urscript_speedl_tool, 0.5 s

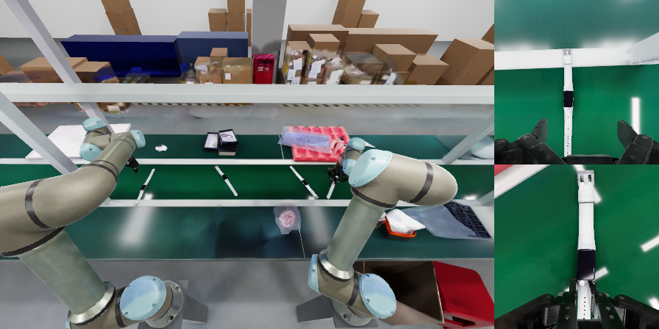R 540 918 681, 0 100 0, 86 0 -51, 16. L -638 784 645, 0 100 0, -100 0 4, 87. Camera 940, 1 75 66, 100 -1 0

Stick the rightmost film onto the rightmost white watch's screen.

speedl(in_tool([-0.001, 0.003, -0.055, 0.00, -0.01, 0.00]), a=5) # right
rq_move(72) # right
speedl(in_tool([0.000, 0.000, 0.000, 0.00, 0.00, 0.00]), a=5) # left
rq_move(0) # left
